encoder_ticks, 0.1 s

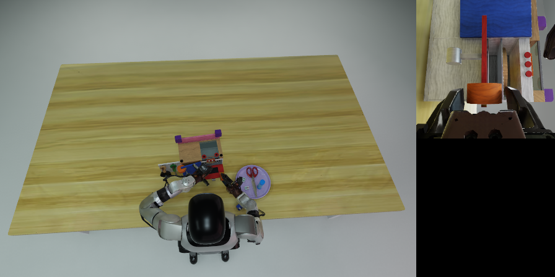R joints 4 -20 8 17 94 34 29, 282 -86 109, 80 59 -3, 3 1 100, 47. L joints -37 44 -49 -26 -61 35 16, 297 -26 200, 59 -69 -42, 76 65 0, 0. Camera -110 -7 1299, 46 -1 -89, -4 -100 -1
2098,1825,2137,2247,3122,2433,2381,47,1629,2553,1486,1750,1350,2441,2227,0

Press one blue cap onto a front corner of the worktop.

2112,1811,2133,2240,3127,2444,2389,48,1624,2562,1479,1754,1360,2440,2201,0
